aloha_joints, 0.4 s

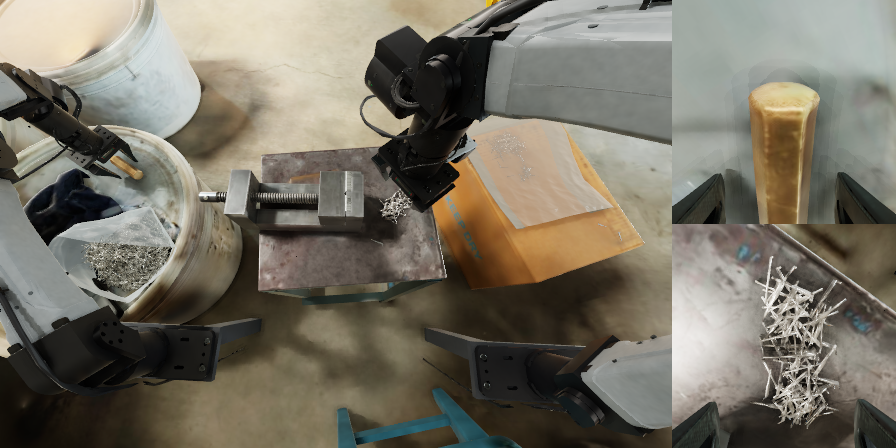R joints 37 110 80 -60 0 87, 281 -95 49, 1 0 -100, -76 -65 -1, 66. L joints 35 160 125 -59 0 -26, 404 591 -123, -4 -2 -100, 87 -49 -2, 56. Camera 88 4 445, 30 4 -95, 5 -100 -2
[0.603, 2.785, 2.189, -1.021, 0.001, -0.447, 0.57, 0.650, 1.917, 1.397, -1.041, 0.003, 1.522, 0.68]

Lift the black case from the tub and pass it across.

[0.621, 2.580, 2.360, -1.363, -0.003, -0.427, 0.58, 0.639, 1.767, 1.587, -1.295, 0.020, 1.297, 1.00]
